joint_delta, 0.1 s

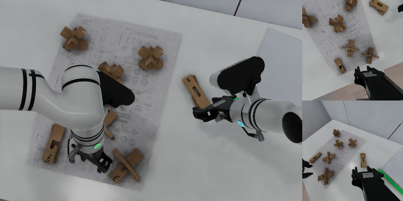R joints 49 96 -123 -64 73 55 -11, 430 -77 89, 23 41 -88, 68 -72 -16, 46. L joints -72 -87 -19 -82 -91 67 134, 245 139 79, -18 5 -98, -34 -94 1, 38. Camera 157 -17 949, 28 7 -96, 26 -97 0

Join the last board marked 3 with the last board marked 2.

R528516476520454490518501 L547568506448512475475508
